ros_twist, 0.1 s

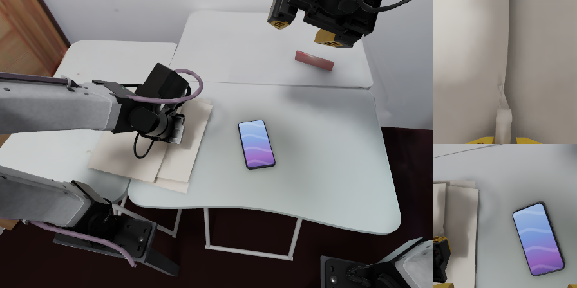R 271 -64 326, 46 29 -84, 0 -95 -33, 52. L 265 200 35, 49 10 -87, -2 -99 -13, 9. Camera -77 -30 554, 51 17 -84, 20 -98 -8

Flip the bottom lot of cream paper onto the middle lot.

right_twist: {linear: {x: -0.003, y: 0.053, z: -0.050}, angular: {x: -0.02, y: -0.07, z: -0.02}}
right_gripper: {position: 0.051}
left_twist: {linear: {x: 0.000, y: 0.000, z: 0.000}, angular: {x: 0.00, y: 0.00, z: 0.00}}
left_gripper: {position: 0.032}
